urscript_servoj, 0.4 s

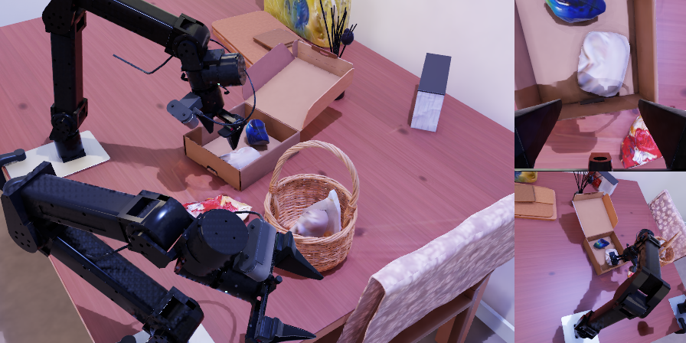R joints -57 26 35 -38 -20 1, 166 -453 199, 74 -50 -46, 63 76 19, 88. L joints -40 101 78 -55 -4 131, 292 83 96, 21 -5 -98, 16 -98 8, 87. Camera -141 -849 854, 37 67 -64, 87 -49 0
servoj([-0.9964, 0.4476, 0.6046, -0.6671, -0.3406, 0.0187]) # right
rq_move(0) # right
servoj([-0.7066, 1.7701, 1.3572, -0.9657, -0.0701, 2.2939]) # left
rq_move(1) # left

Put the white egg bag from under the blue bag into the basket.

servoj([-0.7105, 1.7726, 1.3368, -0.9409, -0.0781, 2.2891]) # left
rq_move(0) # left
